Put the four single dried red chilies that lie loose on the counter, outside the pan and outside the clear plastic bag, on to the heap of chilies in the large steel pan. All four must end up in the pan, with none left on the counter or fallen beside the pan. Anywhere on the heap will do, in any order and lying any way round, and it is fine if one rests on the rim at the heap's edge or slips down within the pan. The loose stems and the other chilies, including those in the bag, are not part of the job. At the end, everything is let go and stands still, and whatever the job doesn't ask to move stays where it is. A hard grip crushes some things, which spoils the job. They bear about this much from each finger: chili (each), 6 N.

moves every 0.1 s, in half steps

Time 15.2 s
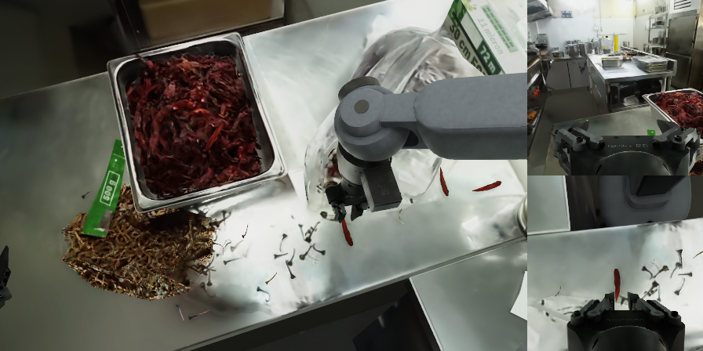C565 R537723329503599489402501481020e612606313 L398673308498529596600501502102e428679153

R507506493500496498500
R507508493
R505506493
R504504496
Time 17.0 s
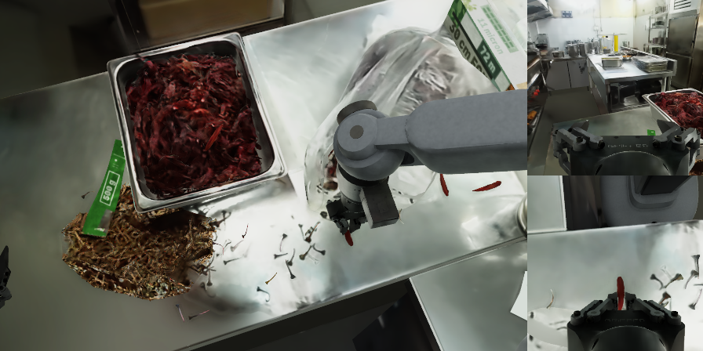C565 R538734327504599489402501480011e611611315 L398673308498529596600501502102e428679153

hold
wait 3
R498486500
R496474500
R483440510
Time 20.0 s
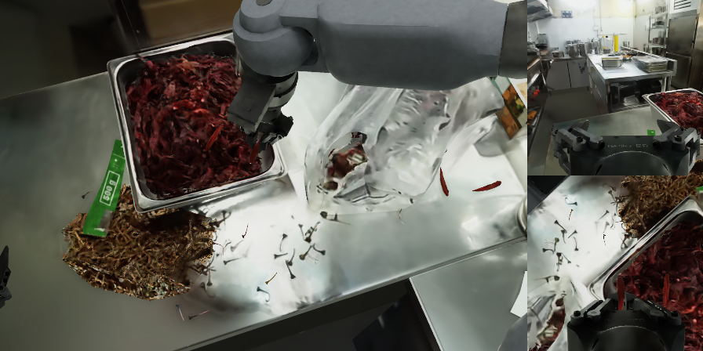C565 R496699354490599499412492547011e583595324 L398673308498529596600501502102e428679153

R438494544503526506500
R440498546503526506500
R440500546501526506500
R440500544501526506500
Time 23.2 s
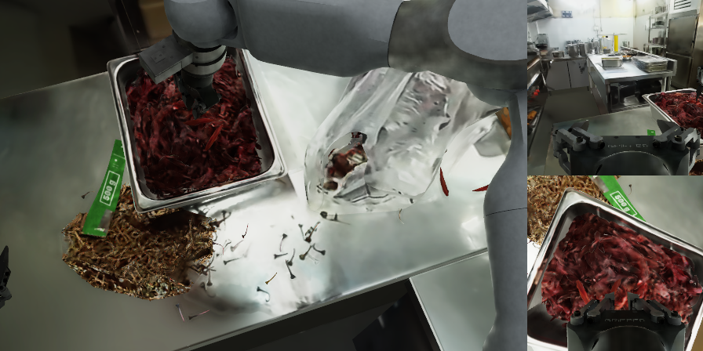C565 R469702373481598507441483579019e561604330 L398673308498529596600501502102e428679153

hold
R516494496502496500500
R531486493504494500500
R553486491506490497500
R567490486508488497500
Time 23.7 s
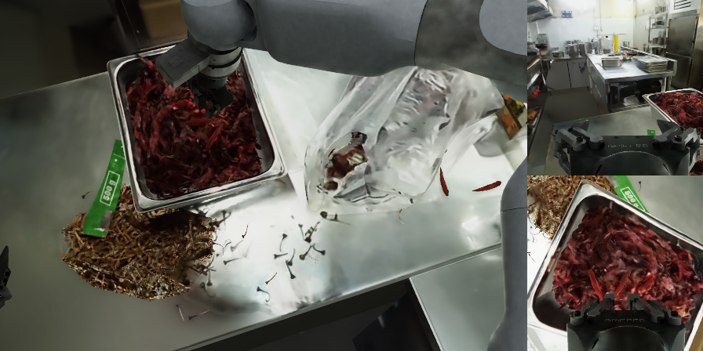C565 R476700372481598509436481575019e568601329 L398673308498529596600501502102e428679153

R573494481508488497500
R572494477508488495500
R570494475508486495500
R568496475508486497500
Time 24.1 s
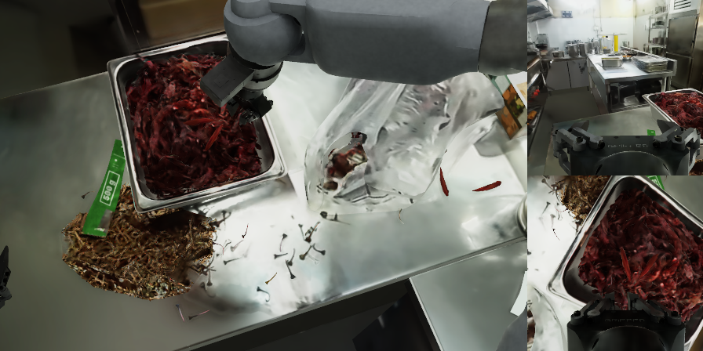C565 R491698368483598513429479567019e582597325 L398673308498529596600501502102e428679153

R570496477508488497500
R572496475508488495500
R570494475508488495500
R568496473508488497500
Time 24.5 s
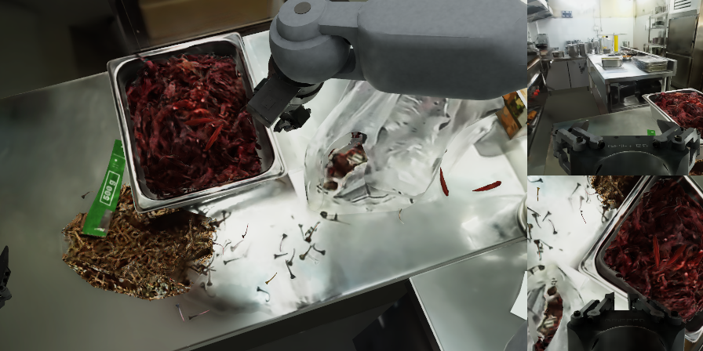C565 R505697364484597517423477560019e596595320 L398673308498529596600501502102e428679153

R568496473508488497500
R570496471508488495500
R570496473508488495500
R570496473508486495500
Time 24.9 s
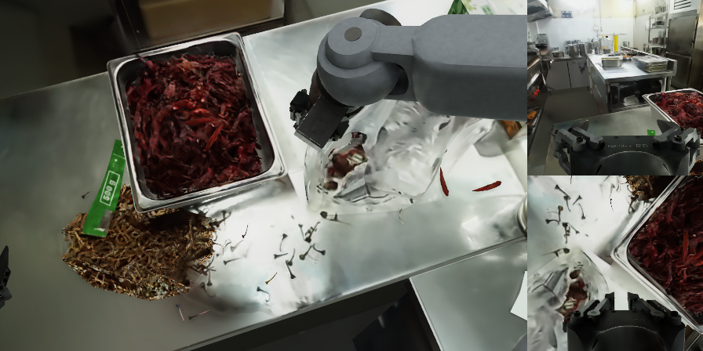C565 R519696359485596522417475551019e609594312 L398673308498529596600501502102e428679153

R570498473508488495500
R568498471506488495500
R568498471506488495500
R568496473508490495500
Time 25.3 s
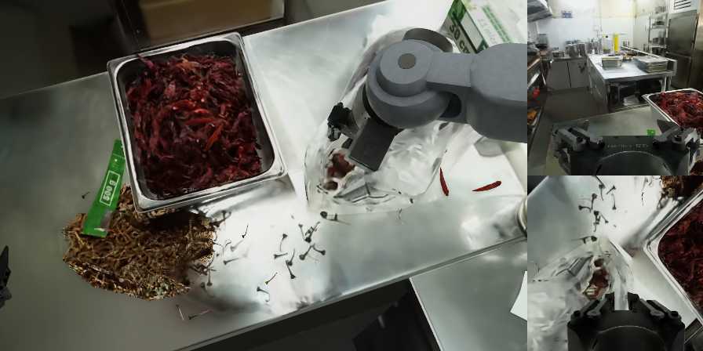C565 R533696354486596526412476542019e622596301 L398673308498529596600501502102e428679153

R568498471508490495500
R566500472506488495500
R566500472506488495500
R568500475508490495500
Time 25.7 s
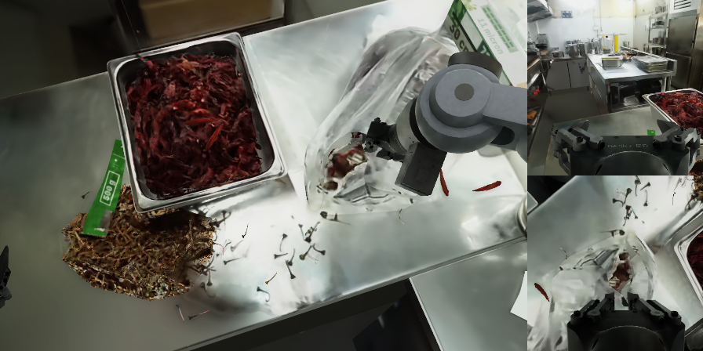C565 R547695349488595530408478532019e635604287 L398673308498529596600501502102e428679153

R566502474508490495500
R564504474506488495500
R564506474506488497500
R564506478508490497500
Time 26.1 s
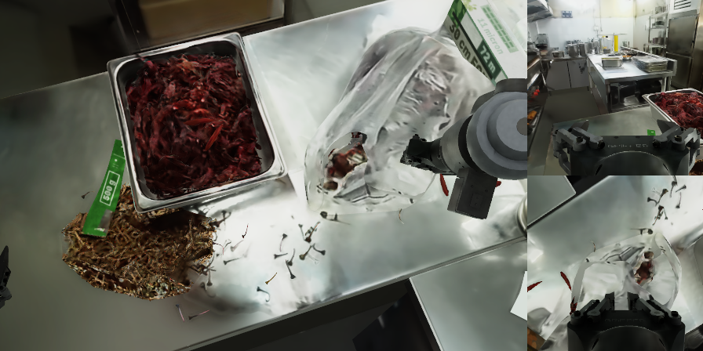C565 R561696345489593534404481522019e644621269 L398673308498529596600501502102e428679153

R564510478508492497500
R562512480508492495500
R563518482508490495500
R563524484506490495500
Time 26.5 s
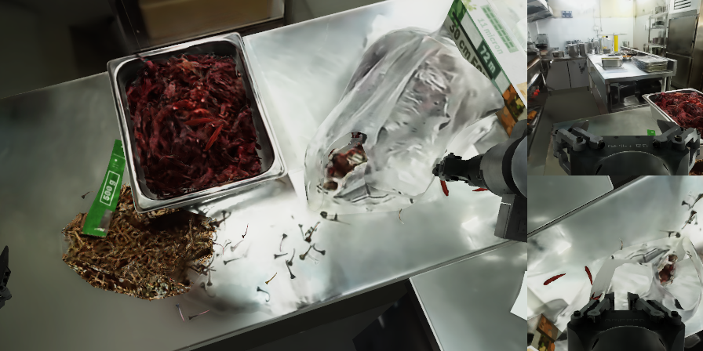C565 R575699341490592538402484512019e646640248 L398673308498529596600501502102e428679153

R559534488506492497500e492536410
R556540493508492495500e492514418
R554556495505492491500
R543562504503492494500
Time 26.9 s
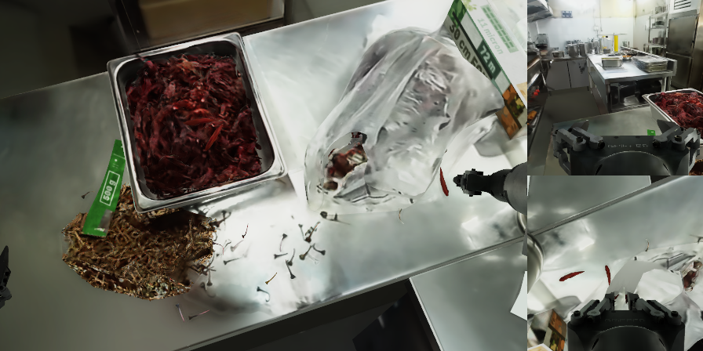C565 R585707342491589544401488504019e645645234 L398673308498529596600501502102e428679153

R525564508502492496500e505476485
R515556509502494496500e513454505
R513548505501494494500
R508528501
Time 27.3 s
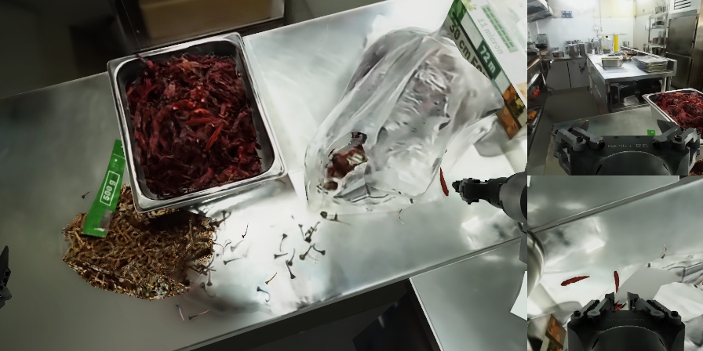C565 R588717344491589546400491499019e646640234 L398673308498529596600501502102e428679153

R504524502500496498500e510462517
R503524508e512454525
R506526503500496496500
R504520504
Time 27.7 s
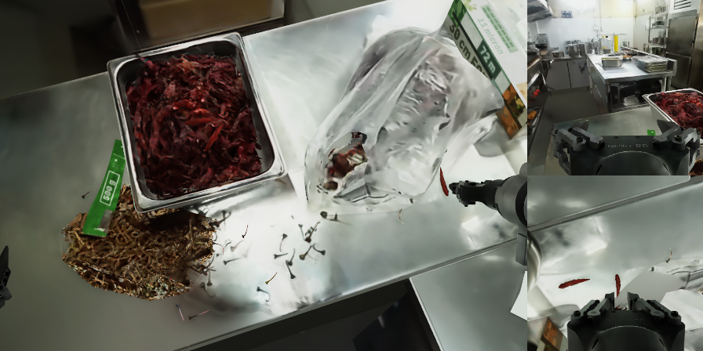C565 R588721345491588546400492496019e647635237 L398673308498529596600501502102e428679153

R502516502500498498500
R504514502e504474518
R504512502502498498500e506472520
R504514502
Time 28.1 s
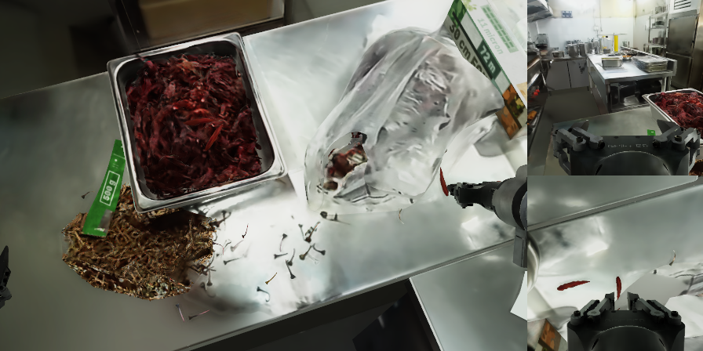C565 R588723346491588547400493495019e648631239 L398673308498529596600501502102e428679153

R502512502
R502510502500498498500
R502506500
R502504500
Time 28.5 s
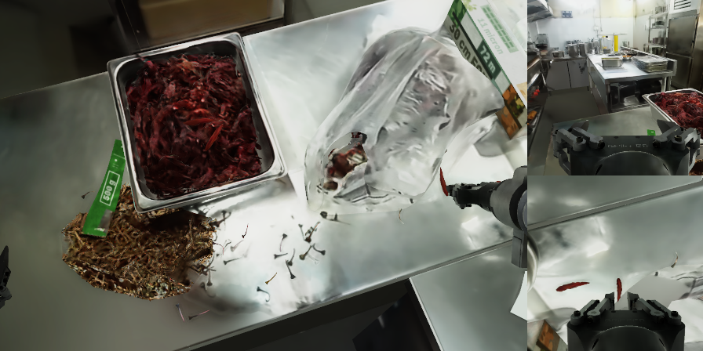C565 R588724346491588547400493494019e648630241 L398673308498529596600501502102e428679153

hold
R502502500
R502502500
R502502500
R501514510494500503500
R500526518487498507500
R502530526487496507500
R503530528490498505500
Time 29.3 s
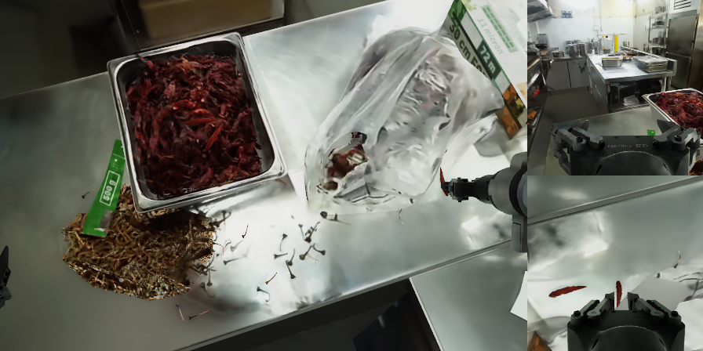C565 R587730349486591540401488493019e648629249 L398673308498529596600501502102e428679153

R502524518
R501518512
R498512504
R500508502
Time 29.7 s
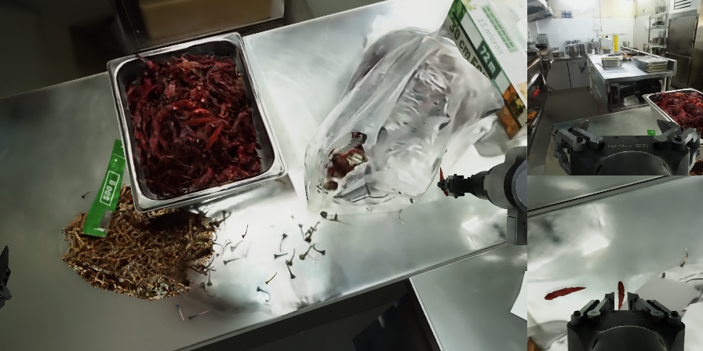C565 R587733352486591539401488493019e648627254 L398673308498529596600501502102e428679153

R500504500500500500489
R502504498500500500489
R500502498500500500493
hold
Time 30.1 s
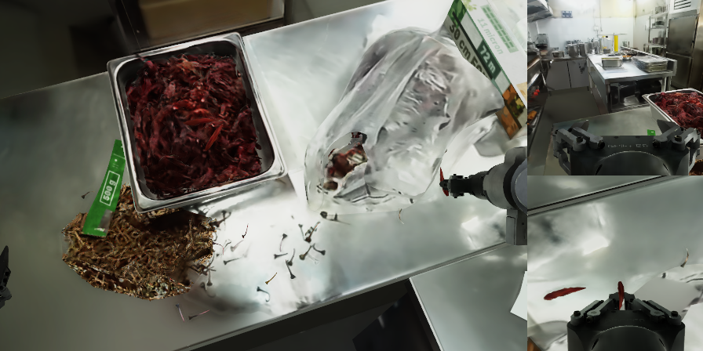C565 R587733352486591539401488493008e648627254 L398673308498529596600501502102e428679153

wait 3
R502488498
R502474496
R509438491
R514412483e503510427
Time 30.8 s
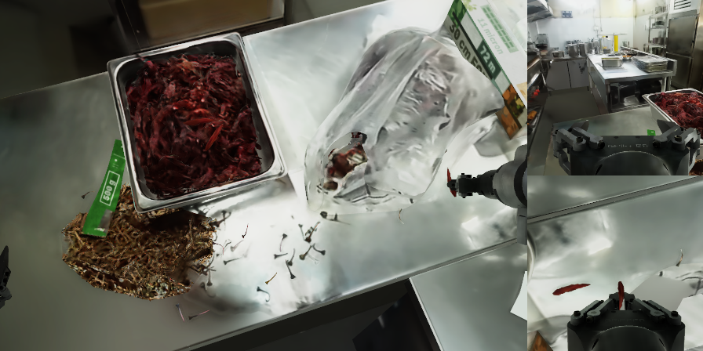C565 R589726349486592538401488493008e648629248 L398673308498529596600501502102e428679153

R507438493e502498456
R502478500
hold
hold
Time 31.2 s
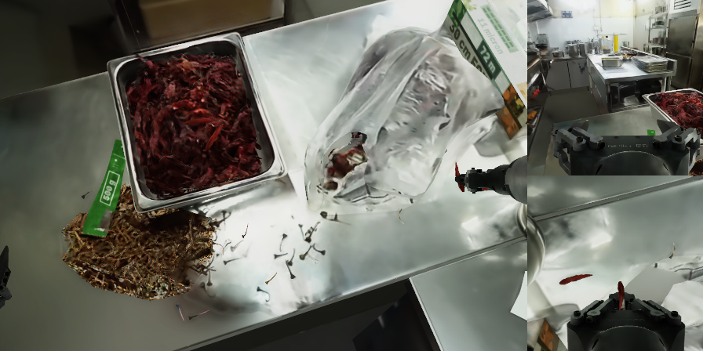C565 R590720349486591539401488493008e648629243 L398673308498529596600501502102e428679153

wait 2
R499484492
R496470482500502500500
R490450479500504502500
R486438477e499488472
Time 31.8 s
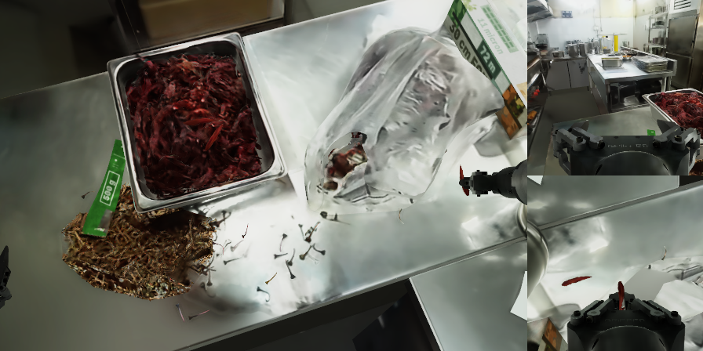C565 R589713344486591538401487495008e648630239 L398673308498529596600501502102e428679153

R477432486504504500500e501480486
R471436487
R455442494502502500500
R446448505
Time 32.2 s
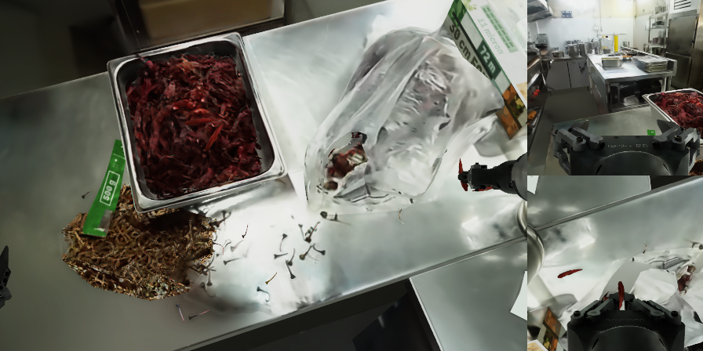C565 R582702342488591539401487499008e648627240 L398673308498529596600501502102e428679153

R439456512502502502500
R435460514
R433468516502502500500e496480583
R431472519e490480589
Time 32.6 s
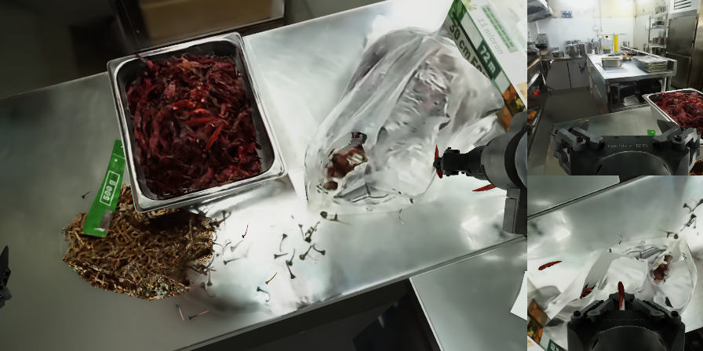C565 R570694344488591540401486502008e648625255 L398673308498529596600501502102e428679153

R429482517500500500500
R429484519500502500500
R430486521500502500500
R430486523502502500500
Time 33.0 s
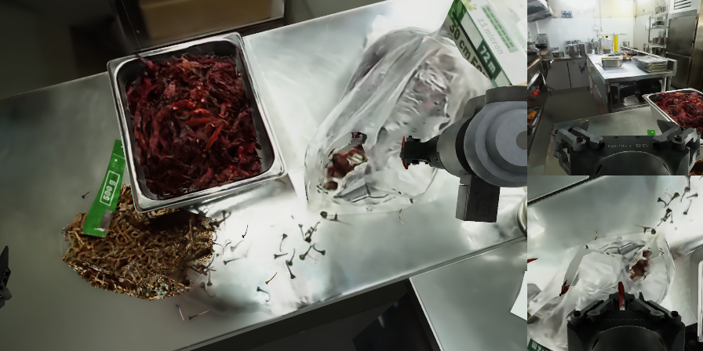C565 R556692347489591539401486504008e643622274 L398673308498529596600501502102e428679153

R430490525502502500500
R430492523500502502500
R430494523500504502500
R432494525
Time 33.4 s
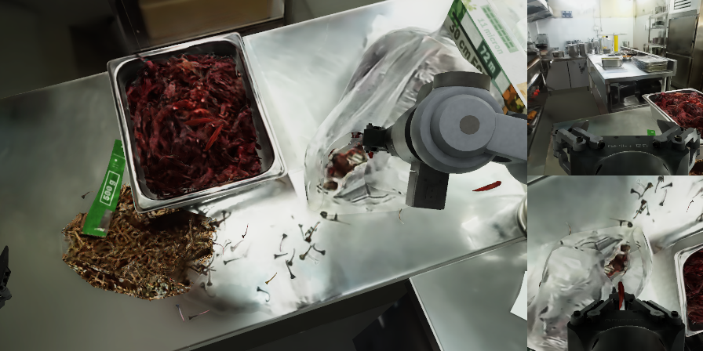C565 R541690352489591540401485507008e634618291 L398673308498529596600501502102e428679153

R430498523500502500500
R432498525500504500500e437470576
R430500523500504500500e434464571
R432498527
